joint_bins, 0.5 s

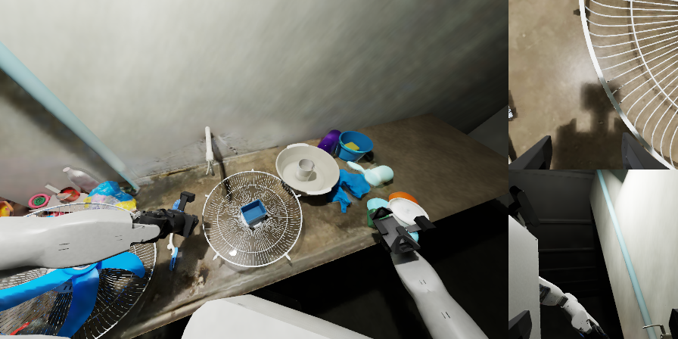R joints 5 -40 16 87 -92 -3 99, 415 -279 249, -3 58 81, 93 32 -19, 89. L joints 46 100 -93 -139 99 16 -39, 292 366 126, 42 -2 -91, -5 -100 -1, 45. Torso joints -128. Base. Head 15 52. Camera 143 73 730, 59 16 -79, 26 -97 0

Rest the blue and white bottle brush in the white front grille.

128 128 128 128 128 128 128 255 102 154 136 131 149 102 136 130 128 128 128 128 128 128
